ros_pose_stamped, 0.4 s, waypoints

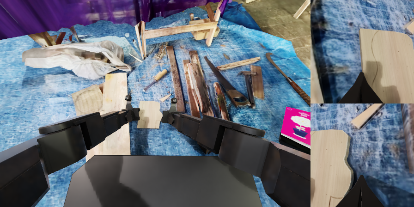R 570 -39 19, 54 27 -80, 5 -96 -29, 0. L 585 136 20, 54 -30 -78, -10 -95 30, 0. Base. Camera 217 23 769, 50 0 -87, 1 -100 0
right_pose: {position: {x: 0.5701, y: -0.0389, z: 0.0190}, orientation: {x: -0.948, y: 0.017, z: -0.282, w: 0.148}}
right_gripper: {position: 0.0000}
left_pose: {position: {x: 0.5846, y: 0.1357, z: 0.0204}, orientation: {x: 0.944, y: -0.002, z: 0.287, w: 0.161}}
left_gripper: {position: 0.0000}
base: {forward: 0.0000, left: 0.0000, turn_left: 0.000}

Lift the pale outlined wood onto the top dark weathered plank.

right_pose: {position: {x: 0.5682, y: -0.0272, z: 0.0173}, orientation: {x: -0.948, y: 0.018, z: -0.282, w: 0.145}}
left_pose: {position: {x: 0.5840, y: 0.1201, z: 0.0181}, orientation: {x: 0.945, y: -0.001, z: 0.286, w: 0.156}}
base: {forward: -0.0002, left: -0.0002, turn_left: 0.000}
